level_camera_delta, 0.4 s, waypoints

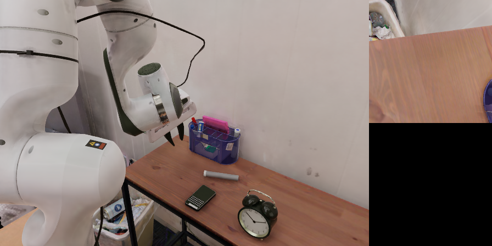R -44 548 864, 14 93 35, 79 -32 52, 32. Camera 653, -1 48 88, 100 3 0

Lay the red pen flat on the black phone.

R538420536545529515501
